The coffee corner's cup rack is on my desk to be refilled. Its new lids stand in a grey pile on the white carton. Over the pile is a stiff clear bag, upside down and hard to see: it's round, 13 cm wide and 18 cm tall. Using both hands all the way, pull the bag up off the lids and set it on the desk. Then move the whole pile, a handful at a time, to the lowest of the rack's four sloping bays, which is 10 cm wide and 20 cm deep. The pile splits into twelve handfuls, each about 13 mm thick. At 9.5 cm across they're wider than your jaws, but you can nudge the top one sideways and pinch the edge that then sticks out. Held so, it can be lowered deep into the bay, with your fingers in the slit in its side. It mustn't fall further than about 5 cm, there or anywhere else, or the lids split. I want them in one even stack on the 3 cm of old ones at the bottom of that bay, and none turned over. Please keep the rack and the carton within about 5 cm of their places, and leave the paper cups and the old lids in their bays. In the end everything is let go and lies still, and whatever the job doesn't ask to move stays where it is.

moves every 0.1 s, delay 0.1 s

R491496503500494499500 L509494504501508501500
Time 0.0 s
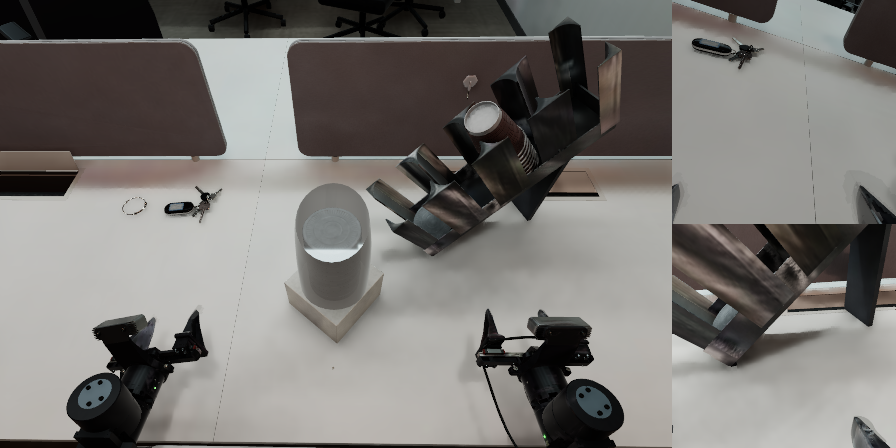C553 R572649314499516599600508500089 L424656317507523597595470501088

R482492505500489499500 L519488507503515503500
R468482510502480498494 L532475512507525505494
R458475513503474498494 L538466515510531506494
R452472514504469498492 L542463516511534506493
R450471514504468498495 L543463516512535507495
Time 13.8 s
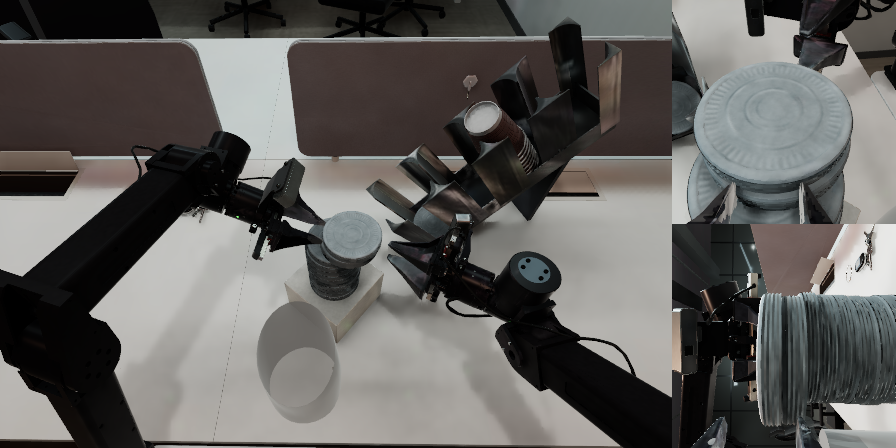C553 R518622327412500548500600499035 L492624337590540485484500401035

L477496505
L472496504
L474498502
L486497500
L496496498
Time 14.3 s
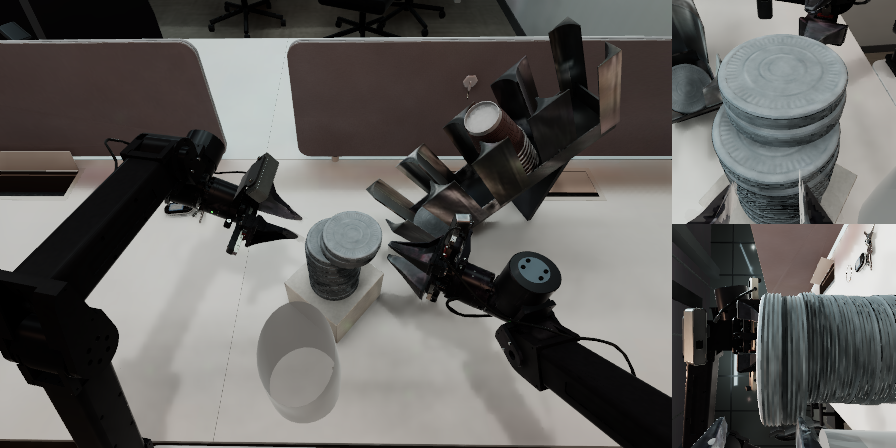C553 R518622327412500548500600499035 L481624340590542487486500401035

L502496498
L502496499
L502496499
L502496499
L501497500
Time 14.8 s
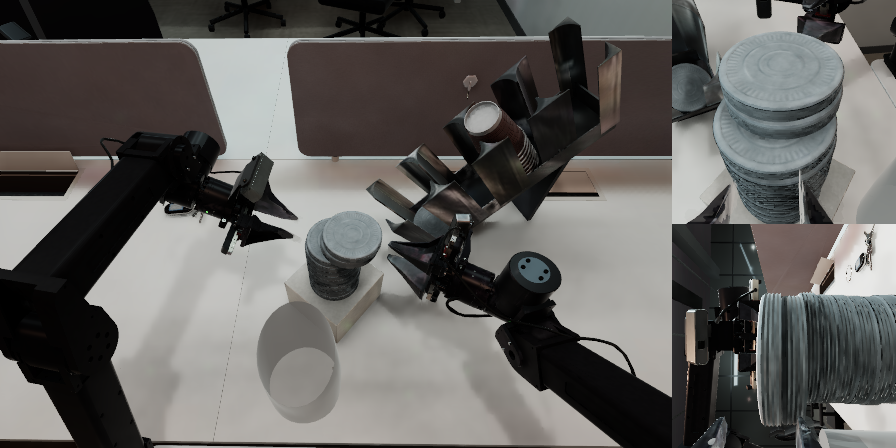C553 R518622327412500548500600499035 L480623340590541487485500401035

hold
hold
hold
hold
L508499498
L516497496
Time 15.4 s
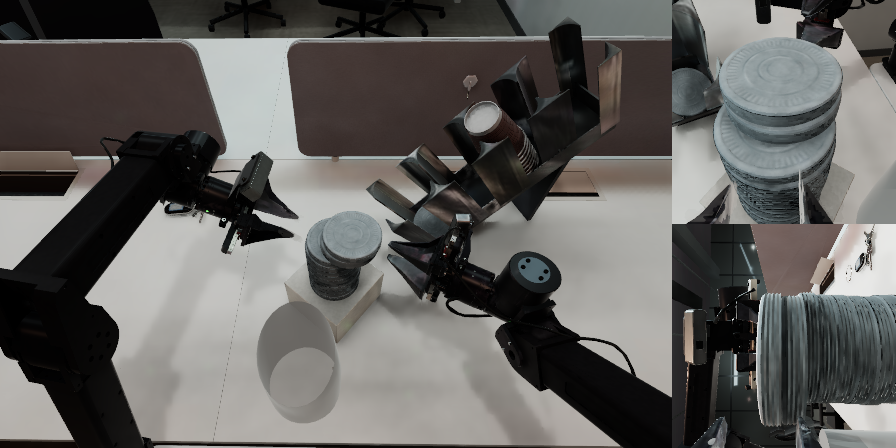C553 R518622327412500548500600499035 L481623340591540486485501401035

R495501504500500500492 L521496495
R490502507500500500492 L521496496
R490500507501500500494 L518499498
R492497506 L515500500
R492496506 L508501501
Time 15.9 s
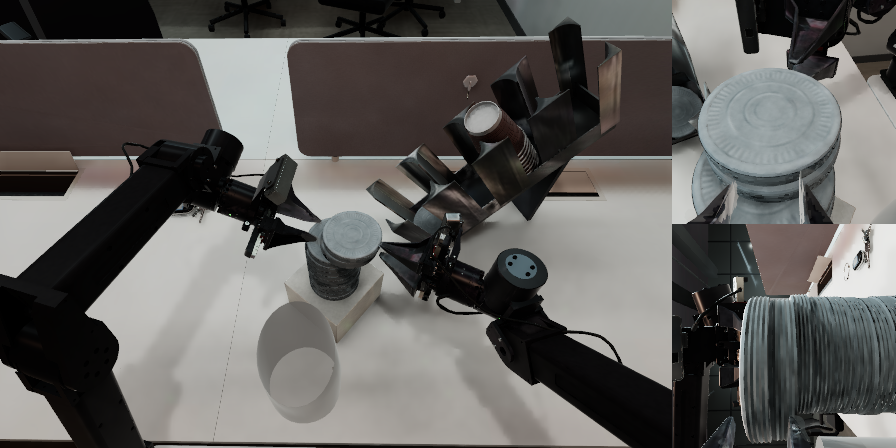C553 R515624329412501548500600498027 L490622337591538485483500401035

R491497507 L502501502
R491497507 L499501502
R491497506 L498501502
R494497504 L498501502
R498497502 L499501502
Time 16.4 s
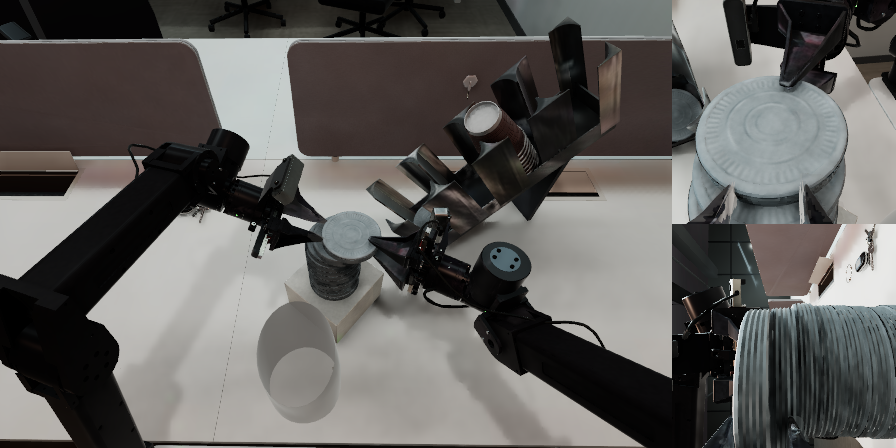C553 R510624332412501548500600498026 L492622337591538485484500401035

R500497501 L491500503
R500497501 L482499505
R500497501 L478499506
R500497501 L480501505
R500498501 L489501502
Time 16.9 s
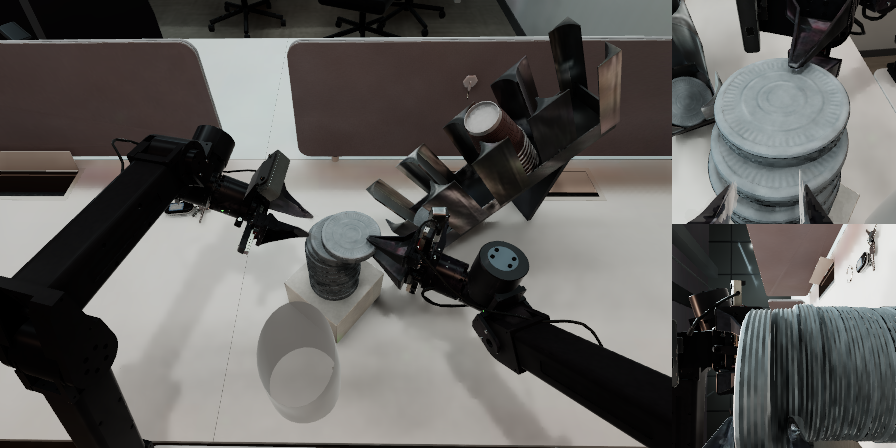C553 R510624332412501548500600499026 L485622339590541487486501401035

L497499500
L501498499
L501498499
L501498499
L501498499
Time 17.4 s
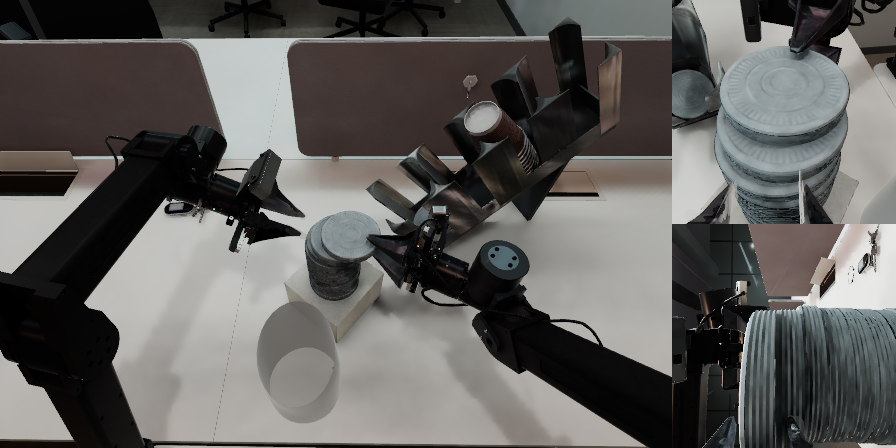C553 R510623332412500548500600500026 L483622340590541487486501401035

hold
hold
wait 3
R500500499
R500500498
R500499498500500500474
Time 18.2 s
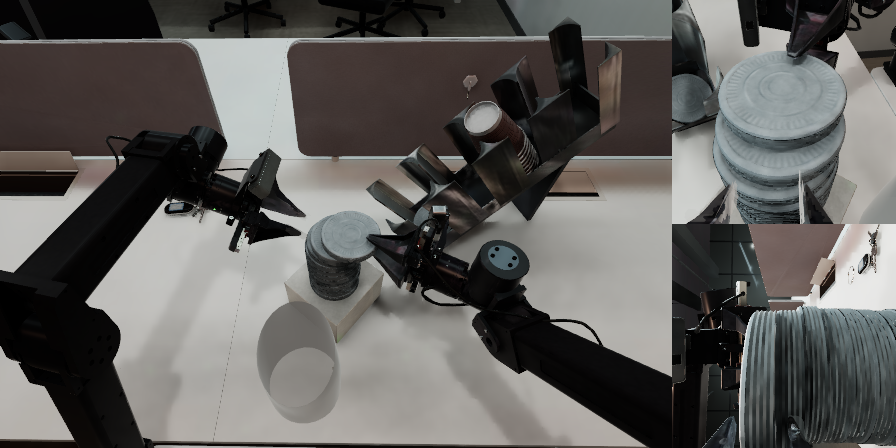C553 R510623332412500548500600500026 L483621340591540486485501401035

R500500498500500500474
R500501499499500500488
R500501499499500500489
R500501498499500500489
R503494498
R505487497
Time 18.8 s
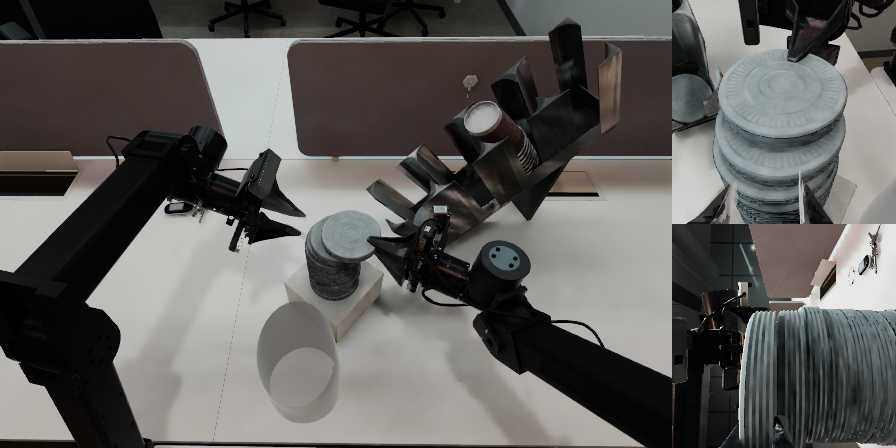C553 R510623332412500548500600500012 L483621340591540486485501401035

R509483499501502499490 L501504499
R511483500501504497490 L501508498
R515486504502507495490 L501509498
R519488508503510493490 L501507498501500501500
R529486514505516489490 L501503499
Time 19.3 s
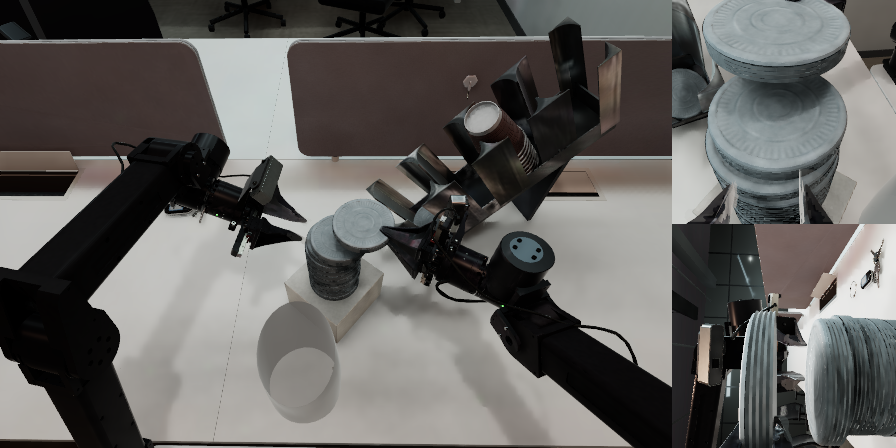C553 R516615332416502554504600502012 L483625339591540486485500401035

R536482518507520486490
R536487518508522483490
R533495516507523481490
R522508510507521480490
R513515506508518480490
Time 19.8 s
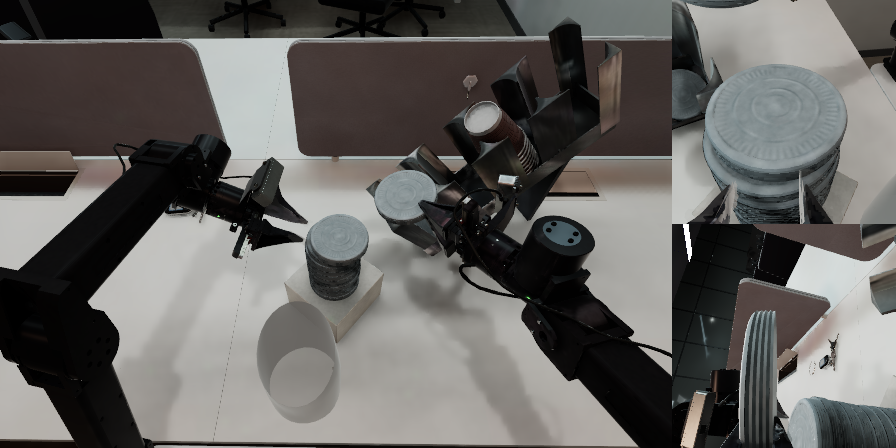C553 R531609339440512579530595509012 L484625339591539486484501401035

R502524504507514481490
R497528504507513482490
R494523512507511485490
R493518521506509488490
R491511532505506492490
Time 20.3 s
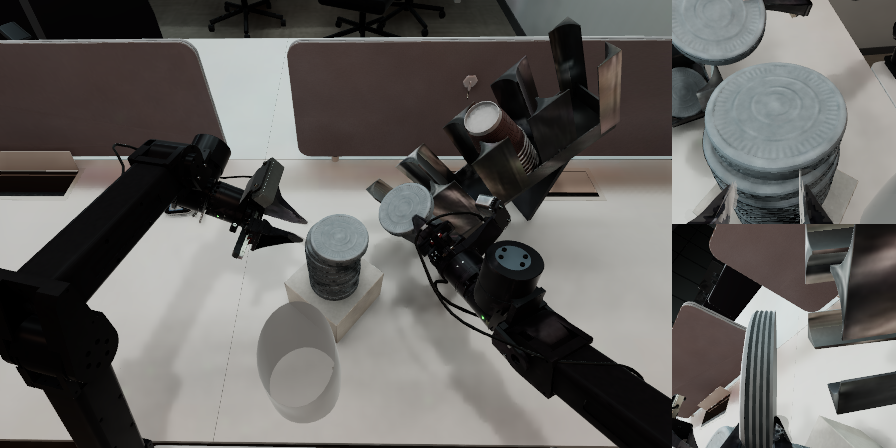C553 R529621342461518590557582508012 L484625339590540486485501401035

R489506540504504495490
R490498535504503498490
R494495527503502499490
R497494515
R500496506
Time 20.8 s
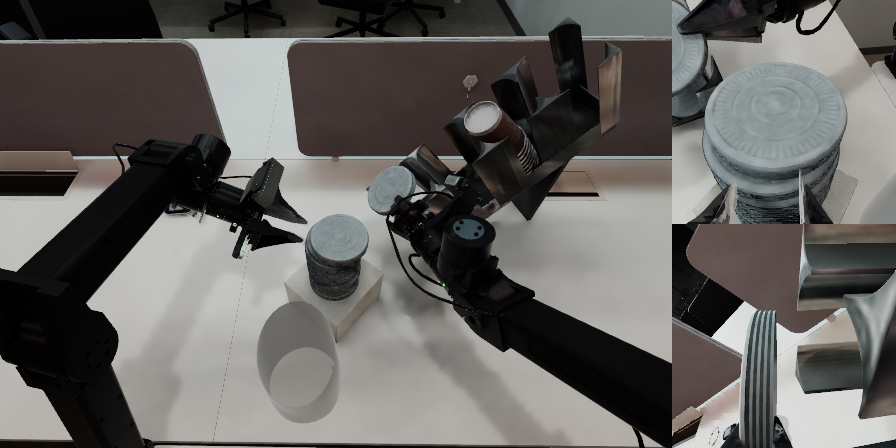C553 R525625356467518593564577508012 L484625339590540486485501401035

R500497502
R500497501
R500497501
R500497501
R500498501
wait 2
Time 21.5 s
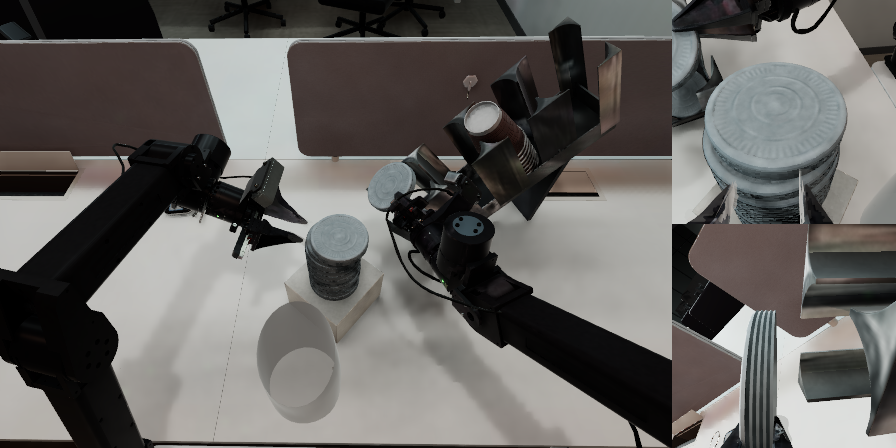C553 R525624357468517593564577508012 L484625339590540486485501401035

hold
R506509503 L505500499
R512517506 L511500498
R519529508 L514500498500500499500
R521534509 L514499499
R526540511 L513499500
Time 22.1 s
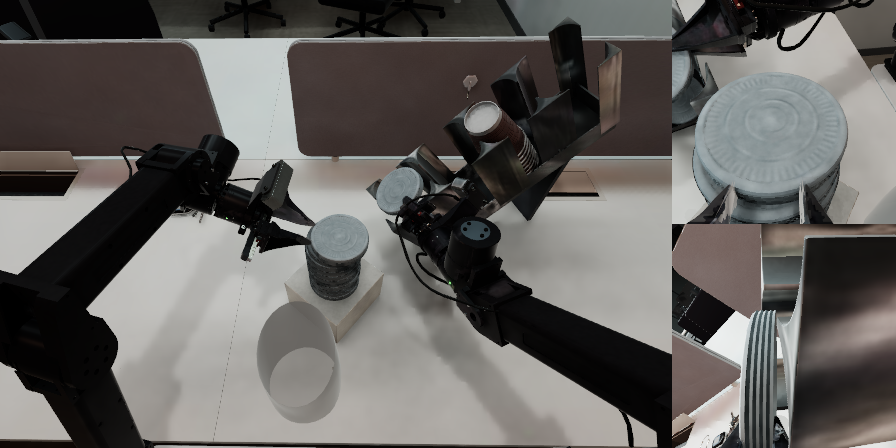C553 R531632360468517593564577507012 L488625338591540486484501401035

R529543512 L513499499
R531544512 L508500500
R529541511502498500490 L503500501
R522530508502498500490
R515521505
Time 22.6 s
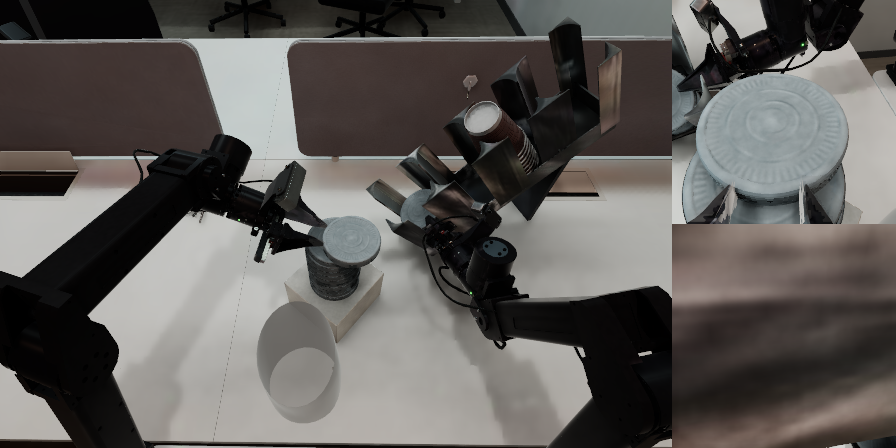C553 R546653367469518593564577506012 L492625337591540486484500401035

R506509502502498500514 L488499503
R501503500501499500513 L478499504
R498500498501499500510 L473499504
R499501498 L476501502
R503500489 L487499500
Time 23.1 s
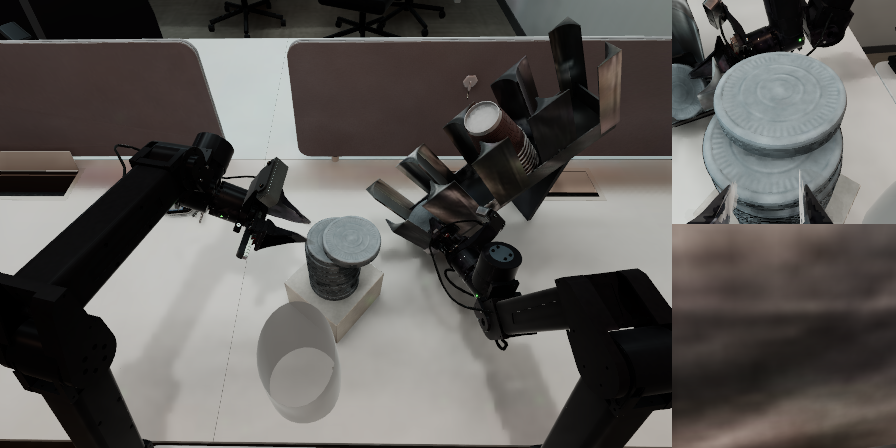C553 R549657368467516593563577509024 L484625339590541487486501401035

R507499479 L496499499
R508496476 L501498498
R507495477 L502498499
R503496482499499501500 L502498499
R500496485499498502500 L502499499
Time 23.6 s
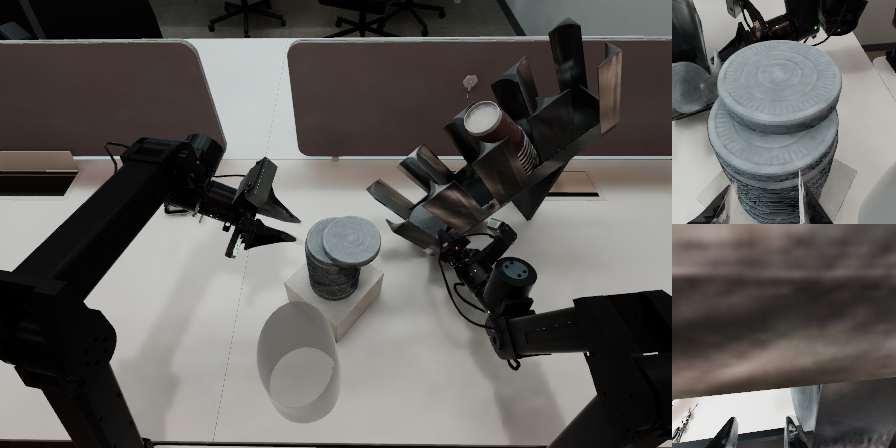C553 R552655359467516593563577509024 L481625339590541487485501401035

R496496487497496504500
R493497487496495505500
R485491483493491509500
R478487478491487512500
R467480471489482517505
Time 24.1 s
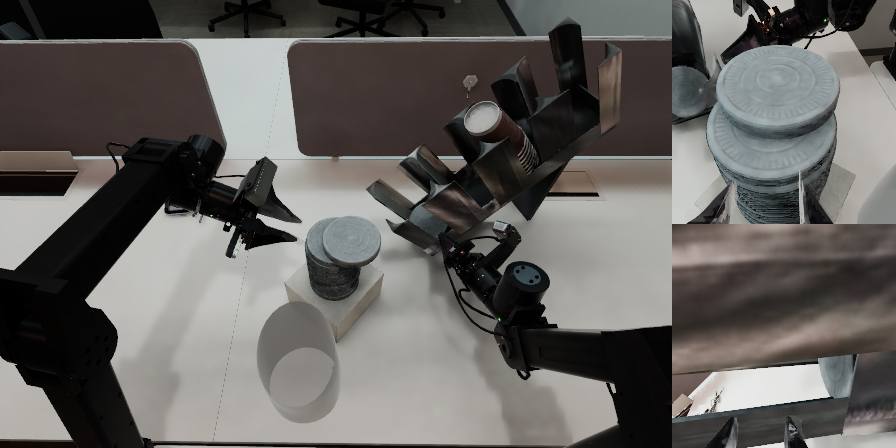C553 R548649353458515589556582513024 L481625339591540486485500401035

R460476465486478521505
R458473461484476522505
R458472461484476522500
R460473463485477522500
R462473465485478521500
